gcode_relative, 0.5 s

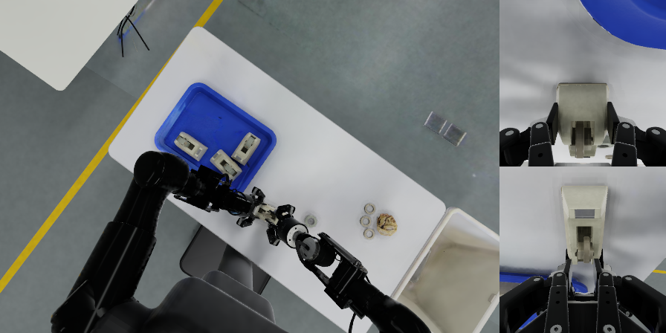R 232 11 87, -5 42 -91, -99 -13 0, 29. L 225 47 29, 7 -53 -84, 99 14 0, 49. Camera 306 148 1003, 3 2 -100, 56 -83 0

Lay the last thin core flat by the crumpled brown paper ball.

T1 G91 G1 X0.0 Y1.6 Z-5.0 A0.0 B0.0 C0.0 S29.5
T2 G91 G1 X0.0 Y0.0 Z0.0 A0.0 B0.0 C0.0 S6.8
